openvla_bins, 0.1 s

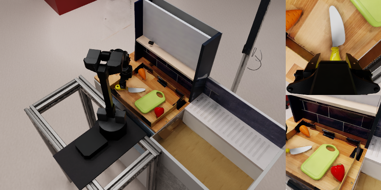R -80 -55 1118, 0 59 81, -13 80 -58, 45. Camera 892, 0 -62 -79

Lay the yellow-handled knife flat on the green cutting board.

128 130 132 129 128 129 202
